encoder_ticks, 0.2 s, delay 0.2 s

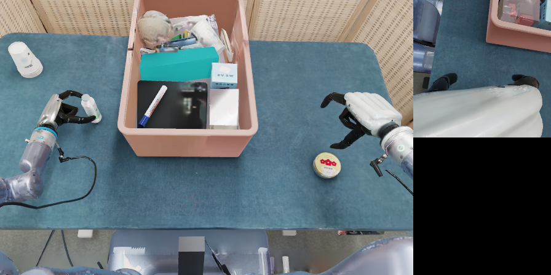R joints -14 -55 67 -123 -45 14 -43, 358 -307 259, 8 44 -89, 98 13 16, 89, tips -2 80 135, -9 154 141, -21 77 98, -34 85 78, -49 82 69. L joints -32 -96 -17 -56 57 47 -34, 502 316 72, 47 -77 -43, 86 52 0, 72, tips -11 79 135, 0 141 143, 12 80 93, 28 85 80, 45 83 72. Camera 2 7 845, 47 -5 -88, 1 -100 6
1888,1421,2809,643,1532,2210,1562,89,-2,80,135,-9,154,141,-21,77,98,-34,85,78,-49,82,69,1689,952,1858,1414,2702,2582,1656,72,-11,79,135,0,141,143,12,80,93,28,85,80,45,83,72

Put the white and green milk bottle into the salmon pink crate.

1888,1421,2809,643,1532,2210,1562,96,-2,80,135,-9,153,141,-21,77,98,-34,85,78,-49,82,69,1683,938,1853,1421,2688,2582,1670,2,-12,90,122,1,124,141,12,81,93,28,85,80,45,83,72
